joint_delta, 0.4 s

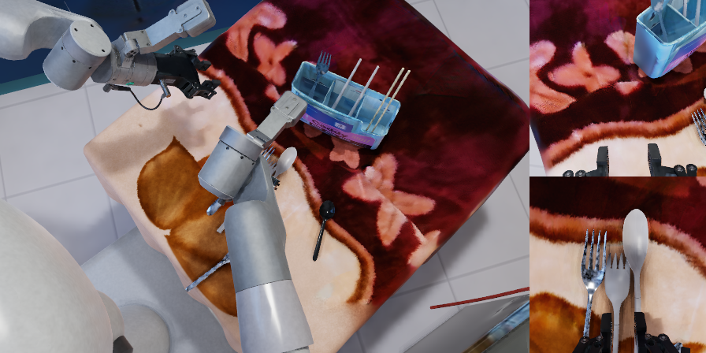R joints 40 11 -70 -85 110 41 -75, 390 52 69, 26 9 -96, 33 -94 0, 18. L joints -26 70 59 -125 -87 24 42, 409 224 170, 66 -13 -74, -20 -98 0, 32. Camera 218 -186 1020, 18 23 -96, 79 -61 0

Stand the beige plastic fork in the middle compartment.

R525486477531562503479499 L500500500500500500500501
